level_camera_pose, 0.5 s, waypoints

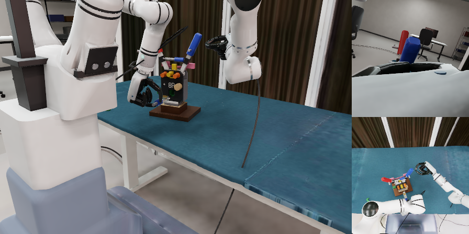R 105 92 995, -87 -14 48, 50 -27 82, 0, tips -6 103 108, -25 105 143, -24 69 86, -40 74 73, -55 78 62. L -64 289 915, 67 70 26, -75 63 22, 19, tips -13 96 117, 3 116 149, 10 72 83, 28 75 80, 45 79 71. Camera 377, 0 35 94, 100 0 0
R526523499413486548550473582000t500500500i500500500m500500500r500500500l500500500 L484572479567570526425563522019t500500500i500500500m500500500r500500500l500500500

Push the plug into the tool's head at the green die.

L486571482566570527425563521000t500500501
